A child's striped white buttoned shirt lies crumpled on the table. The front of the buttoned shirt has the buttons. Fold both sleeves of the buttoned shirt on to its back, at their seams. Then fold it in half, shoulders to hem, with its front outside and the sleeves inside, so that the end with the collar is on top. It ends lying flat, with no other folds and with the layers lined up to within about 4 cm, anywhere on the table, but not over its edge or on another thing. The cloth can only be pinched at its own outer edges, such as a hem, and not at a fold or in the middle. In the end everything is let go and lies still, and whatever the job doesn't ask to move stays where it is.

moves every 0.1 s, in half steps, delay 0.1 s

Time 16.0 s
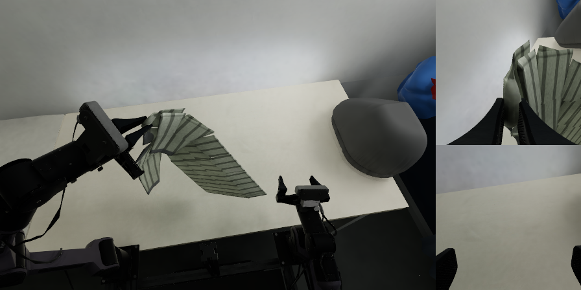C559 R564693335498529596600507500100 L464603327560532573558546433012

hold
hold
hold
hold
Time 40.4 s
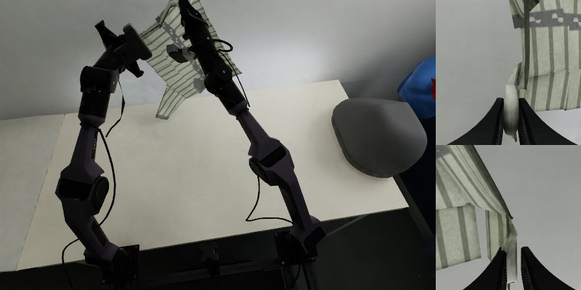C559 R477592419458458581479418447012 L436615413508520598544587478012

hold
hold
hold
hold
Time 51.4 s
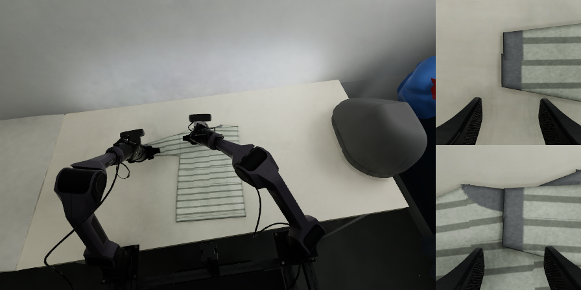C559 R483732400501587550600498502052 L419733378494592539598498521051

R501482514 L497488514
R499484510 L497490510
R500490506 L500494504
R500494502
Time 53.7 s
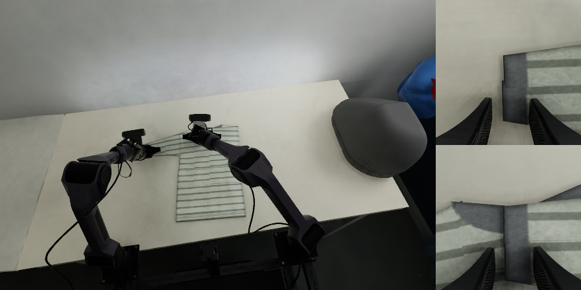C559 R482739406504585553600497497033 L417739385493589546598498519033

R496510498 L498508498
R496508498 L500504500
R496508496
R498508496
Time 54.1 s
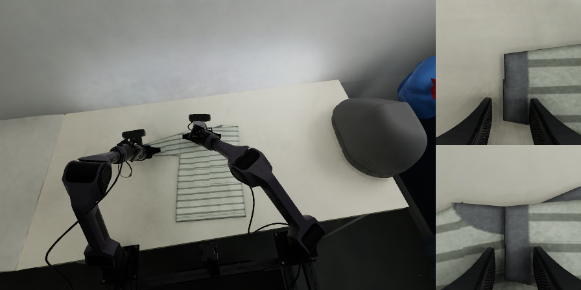C559 R482739406504585553600497497033 L417740385493589545598499519033

R498506496 L498504498
R500506496
R500506496
R500506496
R500506498
R502504498
R502504498
R502504498
R502504498
R502504498
R502504498
R500504498
R500504498
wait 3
R502504498500500500468 L500502498498500500467
R502504500500500500468 L500502498498500500467
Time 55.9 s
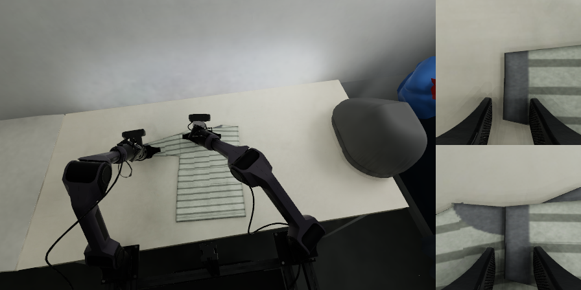C559 R482739406504585553600497497019 L417740385493589546598498519020

R502506498500500500482 L500502498498500502481
R500504498500500498489 L504502498498502502489
R500504498500500498489 L504502498498502500489
R502502498498500498489 L504502498500502500489
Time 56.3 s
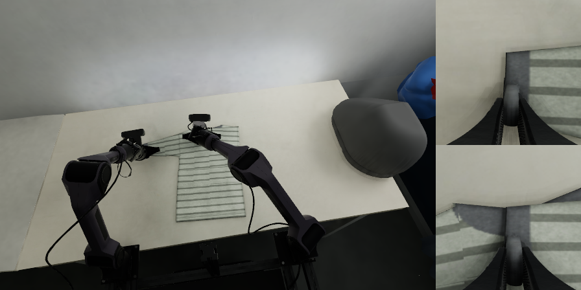C559 R482739406504584554600497497012 L416740385492589545598499519012

R502504498 L504502498
hold
hold
hold
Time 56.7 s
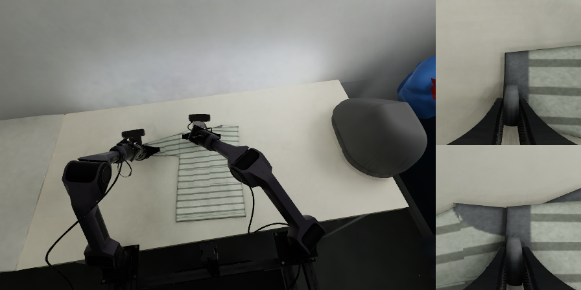C559 R482739406504584554600497497012 L416740385492589545598499518012

hold
hold
hold
R510484475500488500490
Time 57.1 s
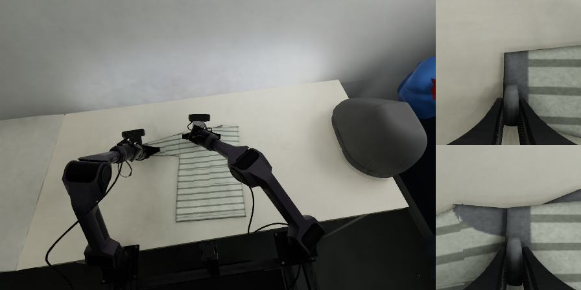C559 R482739406504584554600497497012 L417740385492589545598499519012

R520466453500476500490
R518472451500474500490
R509478467504478500490
R499478488506486502490
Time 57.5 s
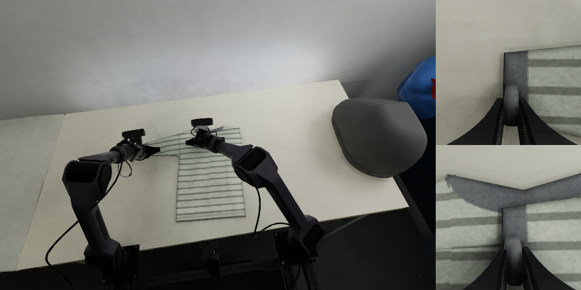C559 R486739399502586550600495506012 L417740385492589545598499518012

R496476500506492502490
R494476504506494502490
R494476505506496502490
R494476505506496504490
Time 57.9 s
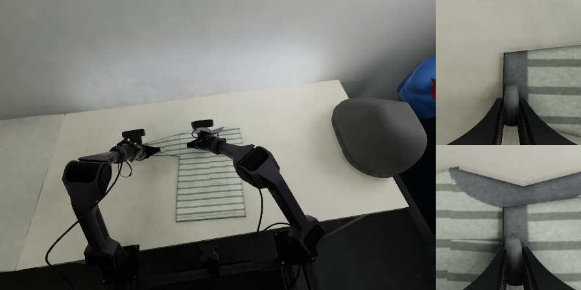C559 R486739398500586551599495509012 L417740385493589546598499518012

R494476505506496504490
R494476505506498502490
R493478507506498502490
R493480507
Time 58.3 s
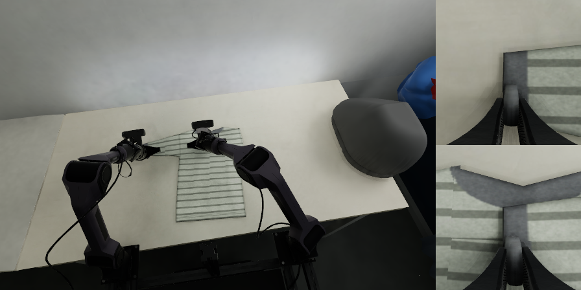C559 R486739397499586551599495510012 L417740385493589546598499518012

R495484508
R496488506
R496494504
R496496502
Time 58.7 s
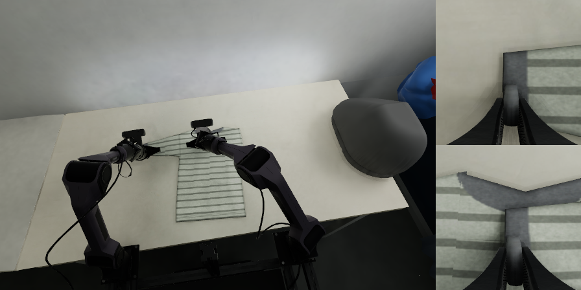C559 R486737398498585552599495511012 L417740385493589546598499518012

R498498502
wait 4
R500496500500500500522 L498452498500496506490
R500494502500500500522 L496402498499494510490
R494458500500500500516 L514364503499496510490
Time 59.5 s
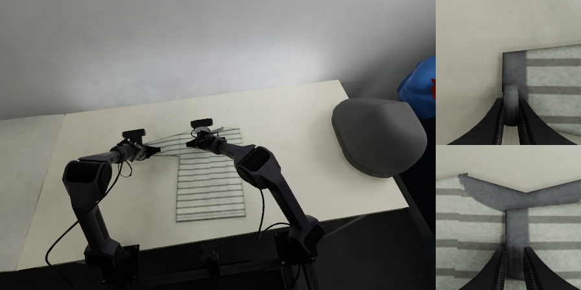C559 R485737398498585553599495511023 L417739384492589544598500518012

R490424499 L525334516504496506490
R520430502496476496500 L552332524506498500490
R552456504493450489500 L568340522506500498490
R576486506489432483500 L587356519504502496490
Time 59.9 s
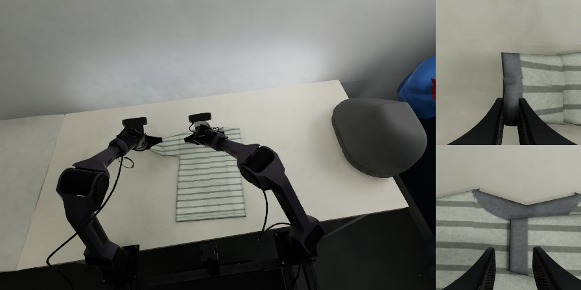C559 R485726398494585553598495518032 L423719386487590542598505519012

R593502512488426479500 L597364518504502496490
R593502518489424481500 L613384521504504498490
R587496521491422483500 L623402522504504500490
R582490531497420490500 L629438520504506502490
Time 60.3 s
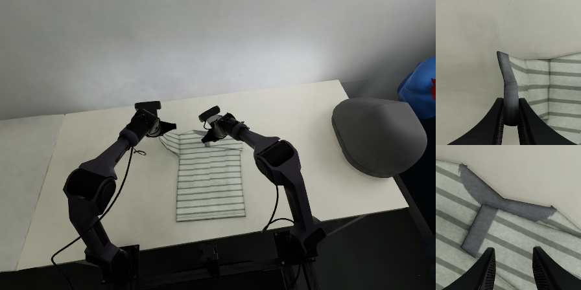C559 R499724401483589543582489556032 L441701389489589543599505516012

R581490535499420492500 L631460521506508504490
R579484542502420496500 L625490522505508508490
R575484544504420500500 L618514524507510509490
R575492542506418502500 L607542523505510510490
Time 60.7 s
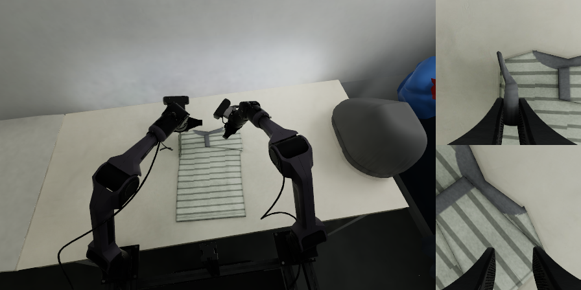C559 R512720409470589533550485585032 L465701392489589544599508508012

R575496538508418505500 L599560522505510510490
R568496534512428505500 L577560520505508510490
R558496529514440505500 L559552519505506508490
R543498519512454505500 L539530519508502505490
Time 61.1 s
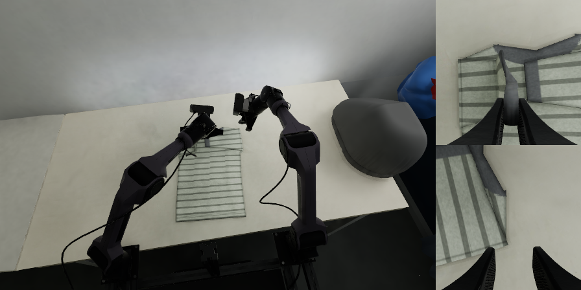C559 R524718417457587524511479597032 L482716394486588545599516500012

R529502512508466505500 L524512520508500503490
R516504503502480504500 L509504513
R504508498498490504500 L499502508
R498508496496496506500 L494500504
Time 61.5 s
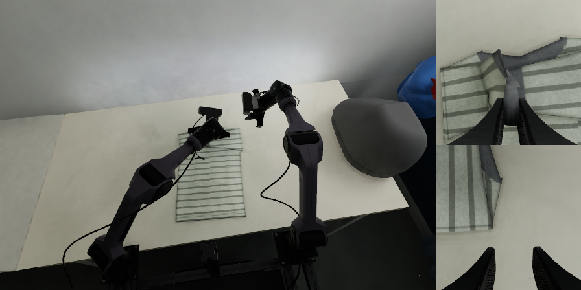C559 R529717420453586522495473596032 L487719396485586549598519497012

R498508496496498506500 L494500502498494498490
R498508496496498506500 L494500502498494498490
R500508496496498506500 L494500502498494498490
R500508496 L494500502
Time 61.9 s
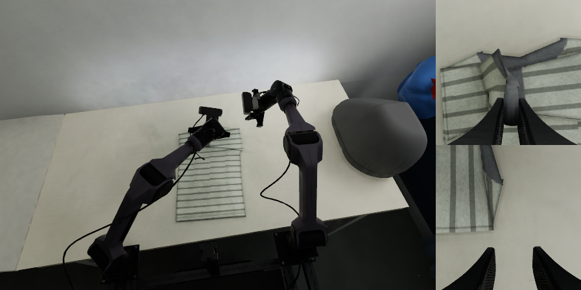C559 R529717419451585521494473596032 L487719396484586549598519498012

R500504498 L494500502
L496500502
L496500502
hold
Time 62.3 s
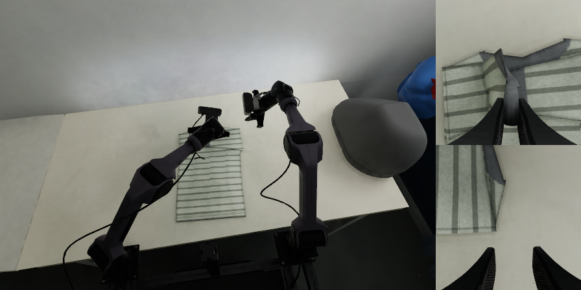C559 R529718419450585519494474596032 L486719397484586549598519500012

hold
hold
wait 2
R500500500500500498526 L502498500500502498540
R500500500500500498526 L502496500502502498540
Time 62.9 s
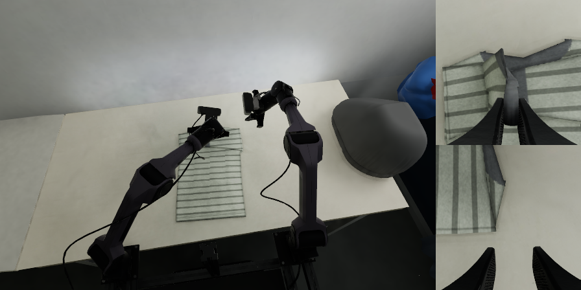C559 R529718419450585520494474596038 L486719397484586548598519500016

R500500500500500500514 L506458502506506495538
L509414509515508493518
L481410507504530494505
L454418502492550495500
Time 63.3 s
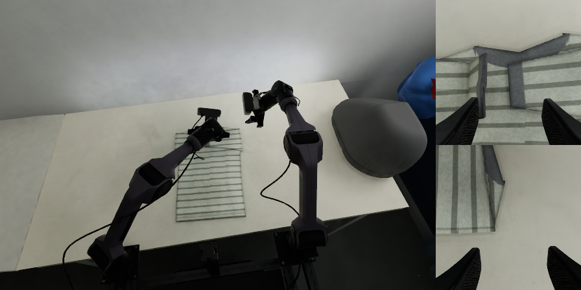C559 R529718419450585520494474596058 L487718395486587547599516498057

L432438501488568497500
L422454502488574495500
L435470507496578494500
L447478514503580492500
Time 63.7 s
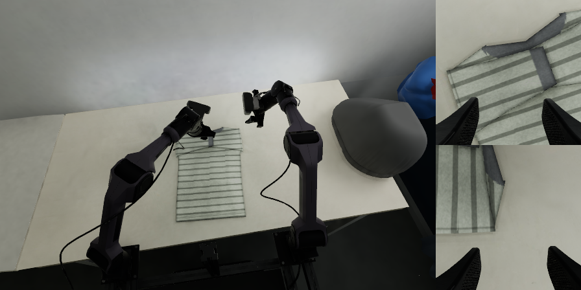C559 R529718419450585520494474596058 L475713394504593537594509467057

L470496528511580489500
L481510537515580489500
L486520545519580487500
L488534547519580487500
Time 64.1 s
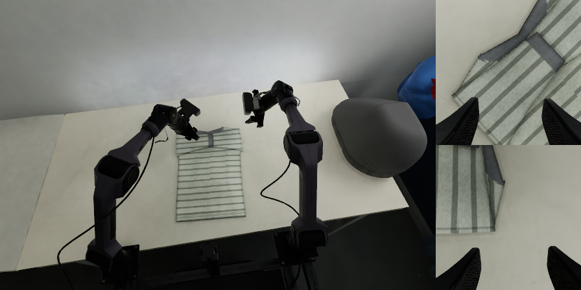C559 R529718419450585520494474596058 L469716397526592529573501432057

R454522492494498500500 L488538549521580488500
R409544485490494499500 L488534551523578486500
R389552483488492501500 L489524541525570486500
R383550481490492501500 L491518533523562486500
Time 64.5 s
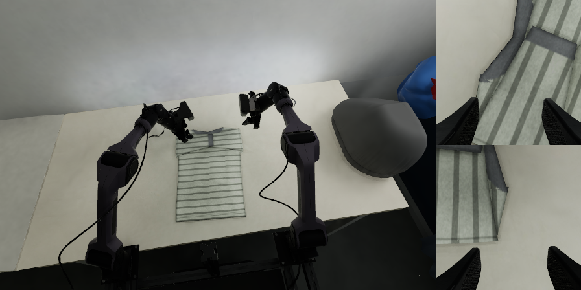C559 R523721418450585516493477597058 L466727404545587521541501409057

R415534489494494500500 L496506524521548490500
R440522495 L500498520519536491500
R470510502 L501488512514524495500
R488504501 L503480508512514499500
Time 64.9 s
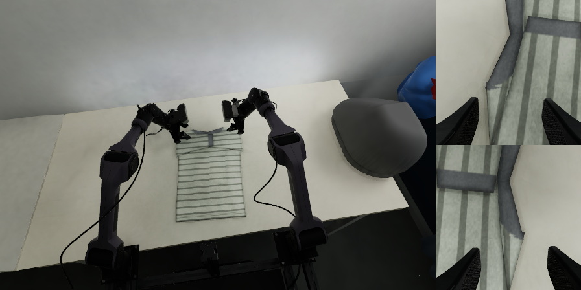C559 R508728415449586510488482598058 L464733408556582515520505402057

R496500504 L502476506510508501500
R498498504 L502474506508506501500
R498498504 L502476506508506501500
R498498504 L502476506508506501500
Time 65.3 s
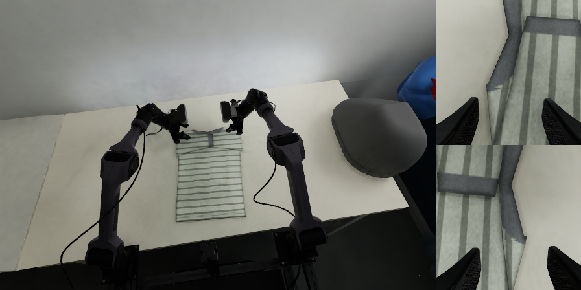C559 R507728415449586510488482598058 L464733408557581515518505402057

R498498504 L502480504508506503500
R498498504 L500484502506504502500
R498498502 L500488502
L502490500
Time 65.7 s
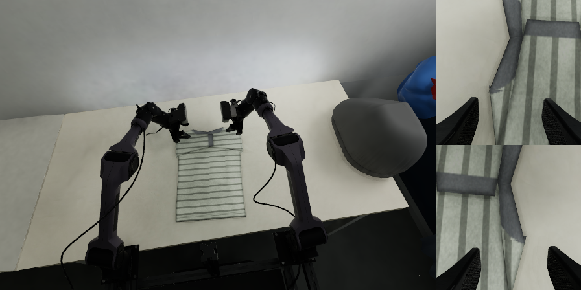C559 R507728415450586510488482598058 L464731408557581515516507402057

L500492500
L500496500
hold
hold
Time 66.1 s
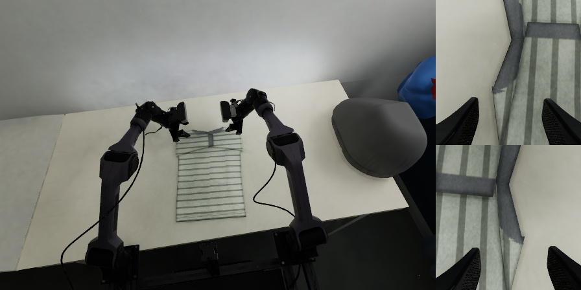C559 R507728415450586511489481598058 L464730409557581516515509402057

hold
hold
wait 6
R500520496496500500467 L504522498498504500467
R503544492494500500467 L508542495498510500467
